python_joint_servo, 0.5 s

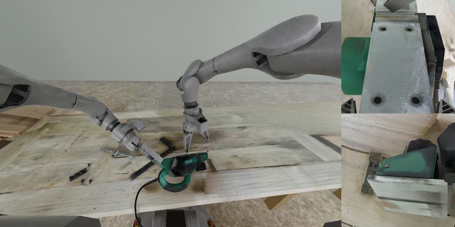R joints 40 -9 -133 -67 2 65 58, 326 -115 126, -10 -22 -97, -38 91 -16, 119. L joints -32 49 140 -84 -96 34 -66, 226 88 135, -35 -79 -50, -49 -30 82, 85. Base. Camera -117 27 610, 84 0 -54, 1 -100 1
right.servo_j([0.691, -0.159, -2.328, -1.175, 0.029, 1.130, 1.011])
right.gripper.move(0.119)
left.servo_j([-0.559, 0.864, 2.443, -1.471, -1.671, 0.594, -1.147])
left.gripper.move(0.085)
base.move(0.000, 0.000, 0.000)

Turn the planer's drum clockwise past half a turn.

right.servo_j([0.688, -0.056, -2.396, -1.159, 0.070, 1.071, 1.005])
left.gripper.move(0.060)
